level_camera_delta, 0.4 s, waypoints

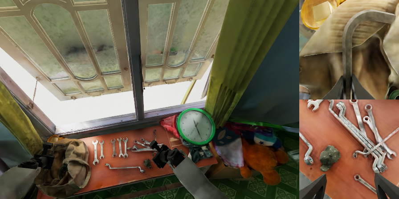R 42 884 320, -39 84 37, 64 -3 77, 66. L -603 907 317, -17 82 55, 96 25 -8, 11. Base. Camera 1002, 0 76 65, 100 0 0

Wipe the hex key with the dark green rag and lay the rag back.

R500500500500500500502 L497500500500500500489 B500500500
